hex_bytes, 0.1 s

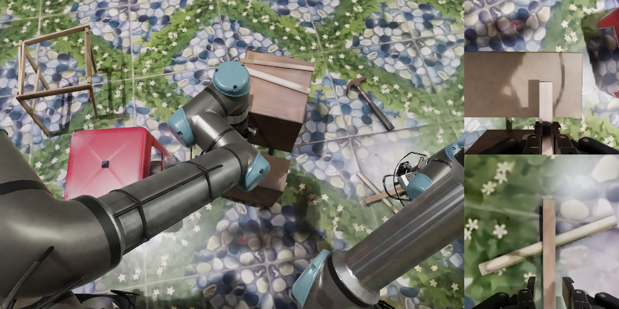R 565 1094 293, -5 100 -2, -30 1 95, 35. L -7 864 379, 0 100 0, -97 0 24, 13. Camera 1156, -1 93 36, 100 1 0

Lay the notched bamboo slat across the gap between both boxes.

80080080080080080098880080084A800800800FFF
